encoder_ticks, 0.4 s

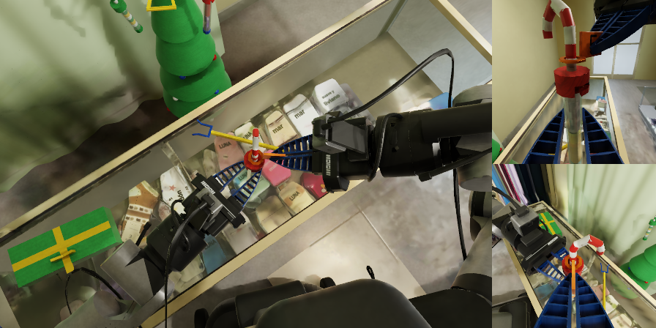R joints -42 -61 -9 -131 -104 78 -97, 326 -62 348, 27 81 -51, 95 -30 2, 4. L joints -15 57 -30 -142 -145 -16 -104, 337 -20 265, 50 -87 -1, -87 -50 -1, 22. Camera 186 31 910, 25 -6 -97, -25 -97 0
1575,1357,1950,555,860,2933,942,4,1883,2693,1706,431,394,1868,861,22

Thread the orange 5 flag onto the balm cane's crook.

1587,1364,1952,551,868,2929,935,0,1883,2693,1706,431,394,1868,861,0
